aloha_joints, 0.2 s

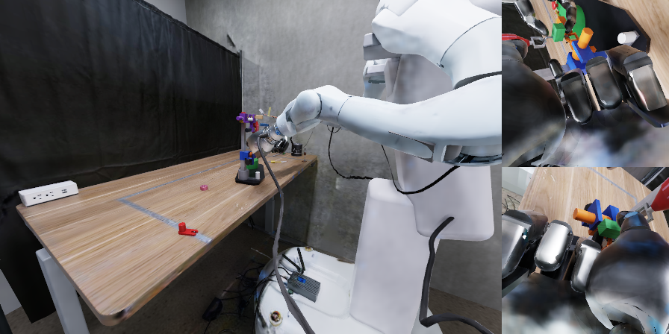R joints -45 -47 -30 -124 127 -36 -56, 441 40 166, 32 95 -2, 7 0 100, 26, tips -22 -143 244, -21 -179 244, -5 -143 145, 21 -137 143, 37 -147 131. L joints 93 36 -8 -150 -51 44 20, 405 105 214, 37 -93 -7, 55 28 -78, 31, tips -44 146 231, -43 187 229, -20 155 132, 0 156 130, 15 166 116. Camera 20 779 294, 52 -82 -26, -84 -54 0
[1.620, 0.625, -0.135, -2.613, -0.884, 0.762, 0.344, 0.33, -0.044, 0.146, 0.231, -0.043, 0.187, 0.229, -0.020, 0.155, 0.132, 0.000, 0.156, 0.130, 0.015, 0.166, 0.116, -0.793, -0.814, -0.525, -2.156, 2.209, -0.629, -0.985, 0.27, -0.022, -0.143, 0.244, -0.021, -0.179, 0.244, -0.005, -0.143, 0.145, 0.021, -0.137, 0.143, 0.037, -0.147, 0.131]

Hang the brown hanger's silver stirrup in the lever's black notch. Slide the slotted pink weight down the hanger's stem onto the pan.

[1.620, 0.625, -0.135, -2.613, -0.884, 0.762, 0.344, 0.36, -0.044, 0.146, 0.231, -0.043, 0.187, 0.229, -0.020, 0.155, 0.132, 0.000, 0.156, 0.130, 0.015, 0.166, 0.116, -0.828, -0.865, -0.486, -2.174, 2.222, -0.637, -0.952, 0.30, -0.022, -0.144, 0.243, -0.021, -0.178, 0.243, -0.005, -0.142, 0.145, 0.021, -0.138, 0.143, 0.037, -0.147, 0.131]
